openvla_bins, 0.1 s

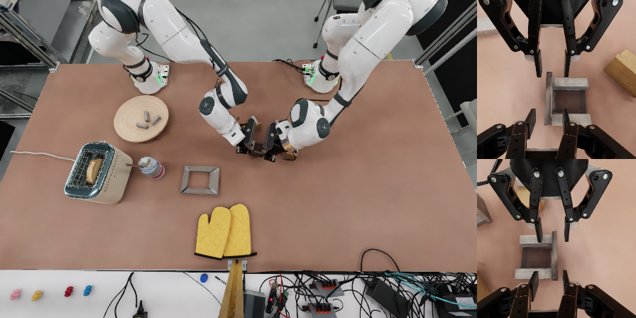R 56 -55 945, 48 40 78, -22 91 -34, 38. L 126 -34 943, -48 20 85, 23 -91 34, 41. Camera 931, -1 -35 -94

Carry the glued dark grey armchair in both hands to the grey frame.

128 128 128 128 128 128 109 128 128 128 128 128 128 119
